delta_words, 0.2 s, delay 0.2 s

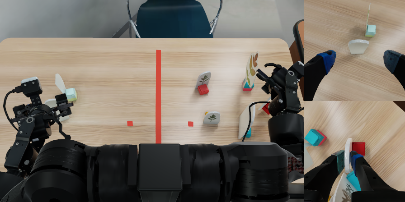R 404 816 453, 30 90 32, 63 6 -77, 5. L -316 751 383, -23 70 68, 95 1 32, 73. Camera 940, 0 89 46, 100 0 0

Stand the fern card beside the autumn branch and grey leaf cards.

R left 2 down 27 near 1 tipleft 1 open 40 L right 0 open 1
